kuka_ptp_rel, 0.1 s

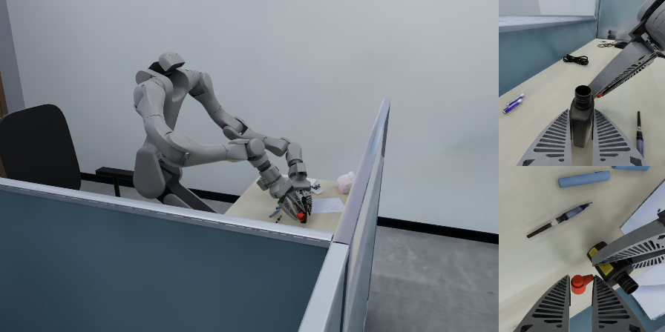R joints -14 -46 -83 -111 -54 -11 61, 598 -61 64, 57 14 -81, 33 86 38, 41. L joints 48 23 25 -74 -6 16 -53, 609 -3 46, 36 -78 -51, -90 -43 1, 39. Camera 972 -1663 869, -32 88 -34, 94 35 0

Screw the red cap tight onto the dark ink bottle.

R: PTP_REL {A1 -0.55, A2 -1.88, A3 3.42, A4 0.02, A5 7.15, A6 -0.27, A7 -1.37}
R: GRIP(0.0)
L: PTP_REL {A1 1.10, A2 -0.10, A3 -0.50, A4 -2.00, A5 -0.12, A6 1.87, A7 1.43}
L: GRIP(0.0)
